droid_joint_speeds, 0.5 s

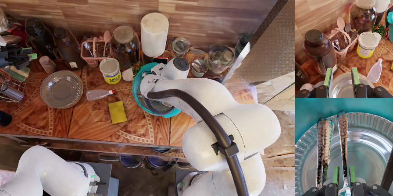R joints 35 8 -9 -144 33 154 -91, 433 -54 90, 0 24 -97, 100 -1 0, 20. L joints -28 -35 65 -137 -30 130 98, 464 483 360, 61 -56 -56, -67 -74 0, 35. Camera -15 -36 1150, 37 2 -93, 8 -100 1

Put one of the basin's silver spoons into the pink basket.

[0.00, 0.00, 0.00, 0.00, 0.00, 0.00, 0.00, 1.00, 0.00, 0.00, 0.00, 0.01, 0.00, 0.00, 0.00, 0.62]
